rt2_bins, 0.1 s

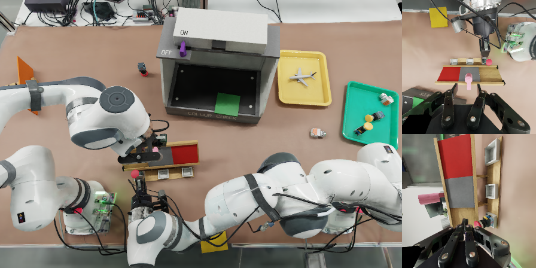R 72 271 129, 85 22 -48, -49 1 -87, 0. L 148 205 271, -1 -1 -100, -8 100 -1, 52. Camera -88 16 1042, 35 1 -94, 0 -100 -1

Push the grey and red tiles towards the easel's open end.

0 130 128 126 127 127 129 255 129 127 128 127 128 128 98
